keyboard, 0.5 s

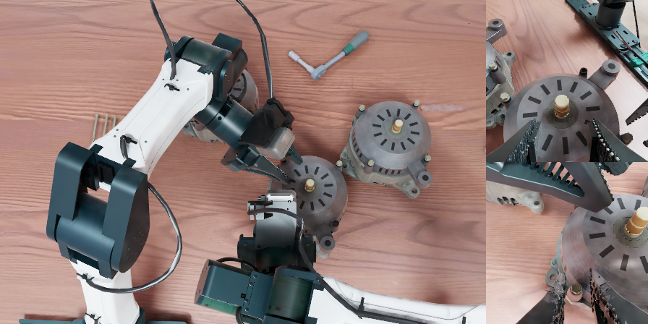R 1 762 195, 3 58 81, 100 -2 -2, 18. L 20 734 264, 73 51 -45, -52 -1 -85, 29. Camera 921, -6 93 35, 100 7 0

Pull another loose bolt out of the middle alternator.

-
